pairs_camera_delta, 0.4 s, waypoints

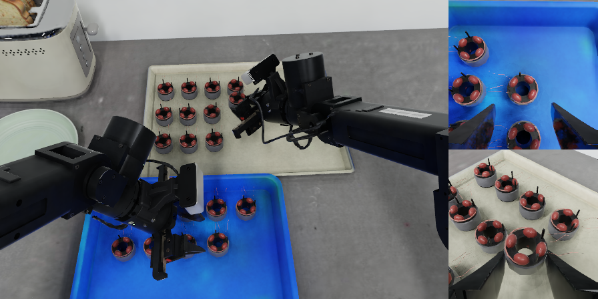R 34 -87 750, -59 -15 79, 70 -57 42, 34. L -41 127 579, 61 45 65, 5 80 -60, 48. Camera 604, 0 -59 -81

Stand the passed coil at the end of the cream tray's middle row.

R: position x=+0 y=+22 z=+26 rotation rx=-0.1 ry=+0.0 rz=+0.2 grip=-11 | L: position x=+20 y=+18 z=+29 rotation rx=-0.9 ry=+0.2 rz=+0.5 grip=-3
